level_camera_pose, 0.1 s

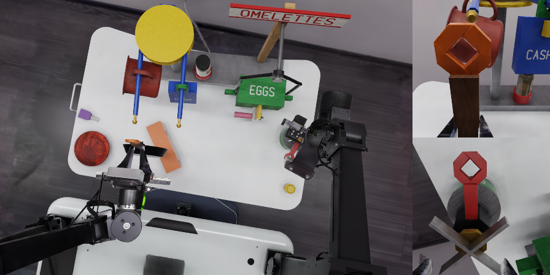R 255 845 43, 2 100 3, -88 0 47, 53. L -166 776 17, 10 11 99, 99 1 -10, 17. Camera 999, 0 100 5, 100 0 0
R564711261502600503412500547053 L458694254510511599599501490017

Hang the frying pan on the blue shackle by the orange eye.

R564711261502600503412500547052 L459694254509511599600500490000
